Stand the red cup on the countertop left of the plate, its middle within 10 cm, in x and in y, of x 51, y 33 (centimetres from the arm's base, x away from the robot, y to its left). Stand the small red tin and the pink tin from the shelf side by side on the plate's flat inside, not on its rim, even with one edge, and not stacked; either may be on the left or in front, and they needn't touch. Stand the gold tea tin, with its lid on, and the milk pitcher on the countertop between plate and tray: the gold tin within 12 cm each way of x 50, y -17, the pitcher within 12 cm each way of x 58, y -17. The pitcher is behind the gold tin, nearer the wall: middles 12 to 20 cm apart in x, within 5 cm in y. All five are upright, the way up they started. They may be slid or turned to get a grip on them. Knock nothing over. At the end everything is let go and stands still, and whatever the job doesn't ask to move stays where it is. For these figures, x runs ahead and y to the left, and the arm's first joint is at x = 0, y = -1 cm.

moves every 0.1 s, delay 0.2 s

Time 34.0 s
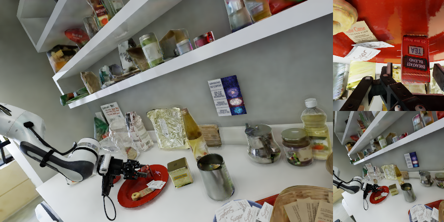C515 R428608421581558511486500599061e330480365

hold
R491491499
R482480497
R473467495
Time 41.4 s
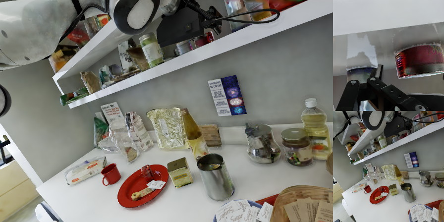C515 R537493403545557568424485563086e396478323

R505506492493509497500
R504505493495507498500
R502505494497506498500
R501505494498505499460
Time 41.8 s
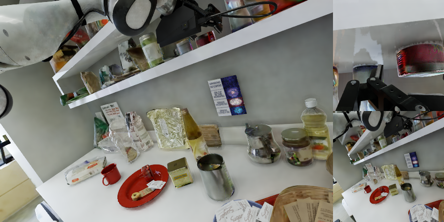C515 R538493402551559563427490568086e395478325

R501505494498504499460
R499504494498503500460
R498503496498503500460
R497503497498502501460
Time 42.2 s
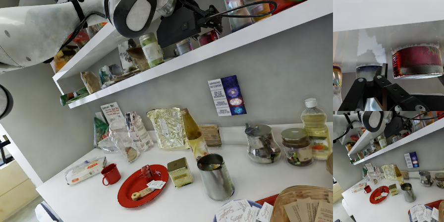C515 R539494402553559561429492570070e395478326

R496503497499501501460
R497503498499500501460
R498503498
R499503499
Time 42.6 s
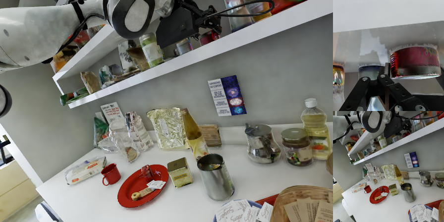C515 R539494401555560559430493572066e394477326

R499503500
R500503501
R500503501
R500503501
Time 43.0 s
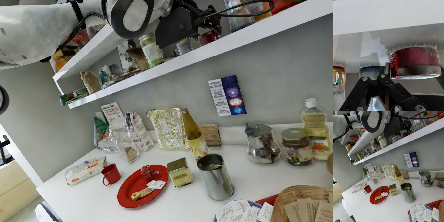C515 R539494401555560559431493572066e393475326

R500503501
R500503501
R500503501
R500502501
R500502501
R500502501
R497495495500500500490
R494488490500501500490
R487487476500507500490
R480486463499512500490
R473484450500517499490
R465483443501520499490
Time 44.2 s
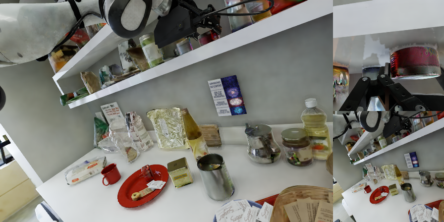C515 R538494399555561557431493573066e392474325

R459483438501522499490
R455485436502523500490
R452490444503522500490
R452494453504520500490
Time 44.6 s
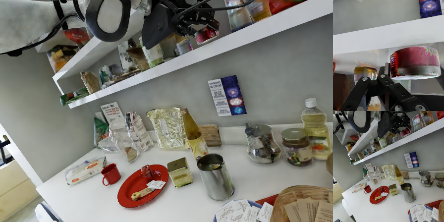C515 R533491382567562542447498585066e379459322

R450502472504516499490
R449508489505514499490
R449515507505510498490
R450518519506508498490
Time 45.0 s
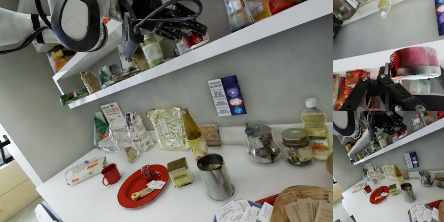C515 R521493368573563527465501594066e365449318

R454517525507506497490
R459513525507506497490
R463510525507505497490
R466508525507505497490
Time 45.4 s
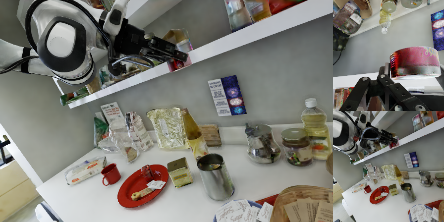C515 R506504372575564520473501596066e356444316

R463510529506505496490
R461513532506506495490
R455518537505507494490
R451521540504507493490
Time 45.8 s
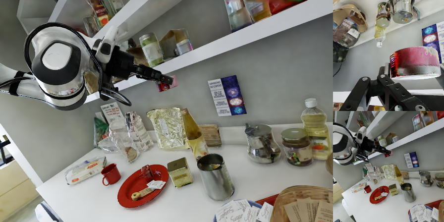C515 R492516378574565518477499597066e348443318

R449522541503507491490
R449522541503506490490
R450521539503506490490
R450521538503505490490
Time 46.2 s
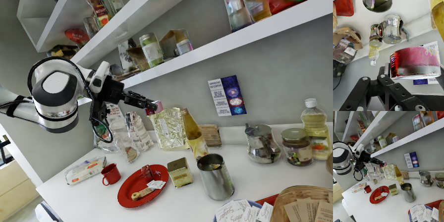C515 R472532388572567515481498598066e336446328

R450521537504504490490
R448523539505503490490
R447527541505502491490
R445529542505501491490
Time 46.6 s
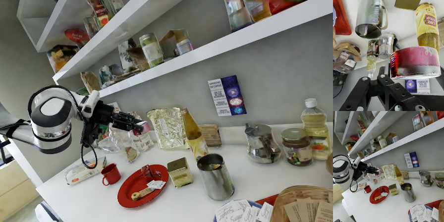C515 R453547395574567511485500599066e320454340

R445531543505501491490
R444532544506500492490
R448535544506500492490
R451538543506500493490
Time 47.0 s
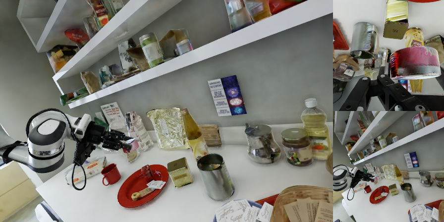C515 R432563402575566510486501599066e304465346

R463543539505501494490
R473548535505501494490
R487547532505501495490
R498546530506500496490
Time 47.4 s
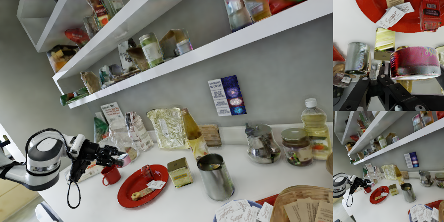C515 R416579407576564510486501599066e291477349

R505539529506500496490
R509532530507499497490
R508518531507499498490
R505508531507498499490
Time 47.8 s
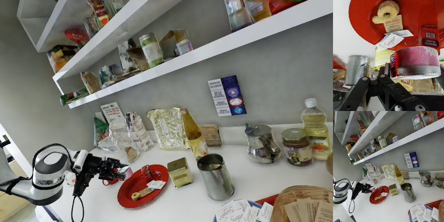C515 R412592407578562508487502599066e286489353

R503501531507498500490
R500499530507498500490
R500498529507499500490
R500498528507499500490
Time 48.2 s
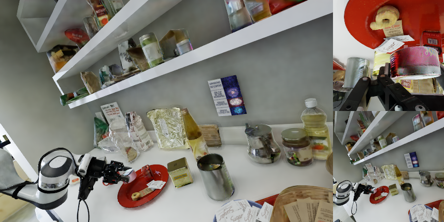C515 R414597408579561508487503599066e287495357

R500499524506499500490
R501501516504499500490
R501502508
R501501502
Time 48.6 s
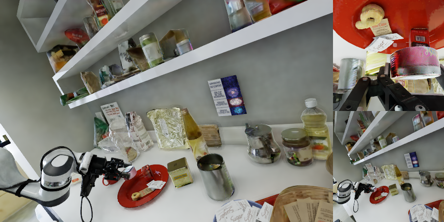C515 R414596414579560512487498599066e287496357

hold
R499499498
R498499498
R498499498
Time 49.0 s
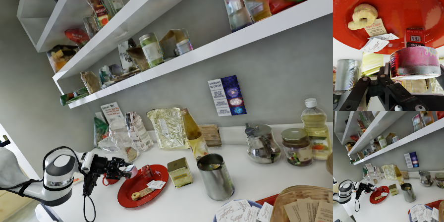C515 R414597415579560513486496599066e288497358

R498499498
R498499498
R498499498
R498499498
R498499498
R498499498
R498499499
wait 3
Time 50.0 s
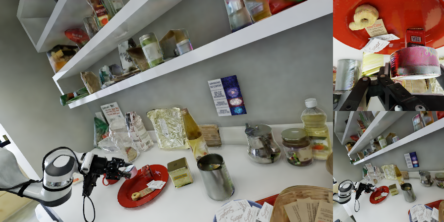C515 R414597415579560513486497599066e288497358

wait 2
R501505500
R501511500
R501517500
R502522500
R504525501
R507526502
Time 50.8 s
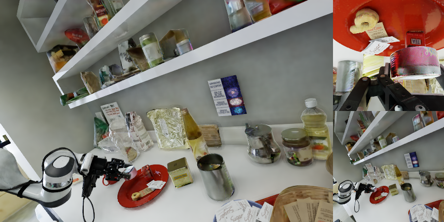C515 R413598415579560513486496599066e287497358

R508527504
R509527505
R509528506
R509528506
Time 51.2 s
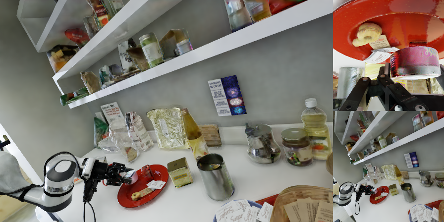C515 R412604414578561512487496599066e288501359

R508527506
R508525505
R508522505
R507520505
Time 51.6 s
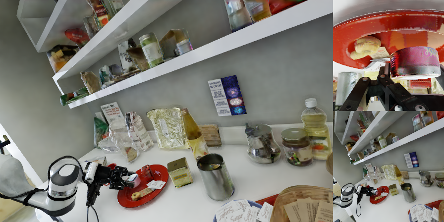C515 R413610414578561512487496599066e288505361

R507516504
R507513504
R507510503
R506509503
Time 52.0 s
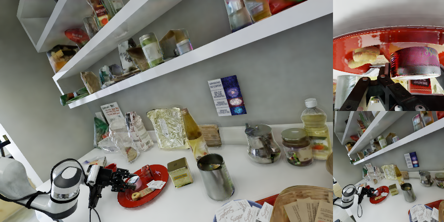C515 R413613414579561513487496599066e288509361

R506509503
R506509503
R506508502
R505506502
R503503501
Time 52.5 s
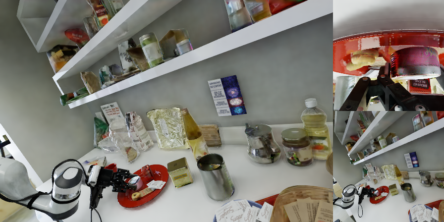C515 R414614415579560513487496599066e289510362

hold
hold
R498501500
R498501500
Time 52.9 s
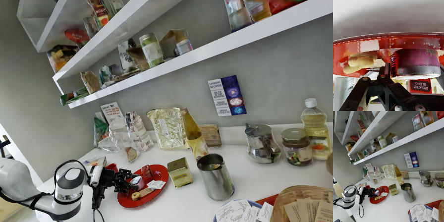C515 R415615415579560513486496599066e290512363

R498503500
R498504500
R498504499
R498504499
R498504499499500500515
R498504499499500500515
R498504499499500500515
R499503499499500500509
hold
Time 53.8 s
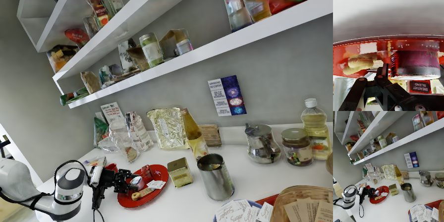C515 R415615415579560513486496599072e290512363

R502496500
R501496500
R501496500
R501496500
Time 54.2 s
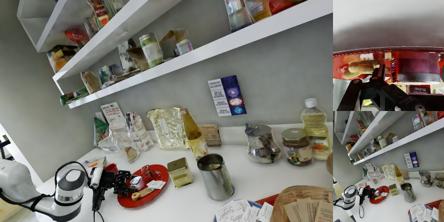C515 R414617415579560513486497599081e290513363

R501496500
R500497500
R490488498
R481478497
R471466494
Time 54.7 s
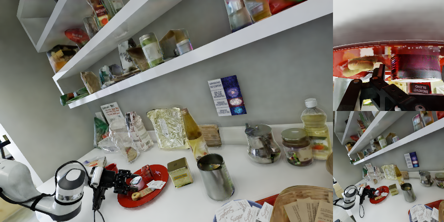C515 R415616415579560513486497599081e289512362

R463458490
R469454486499500505500
R479454483499501509500
R498454481498501514506
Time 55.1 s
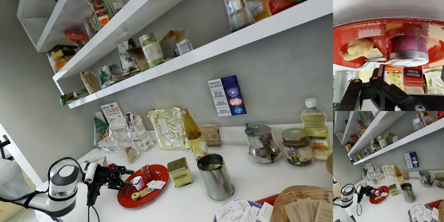C515 R411609417580558514486496599081e285509359

R513455480498501518506
R525458481498500522505
R530462483499500524500
R535470484500499526500
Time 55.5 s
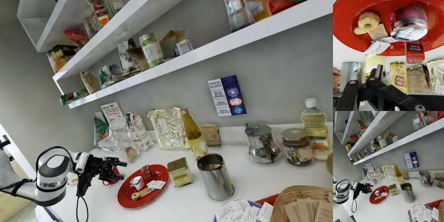C515 R411594413577563512489494599086e288490355

R537476486501498526500
R536484489502497524500
R533490495502497522500
R529495500503496519500
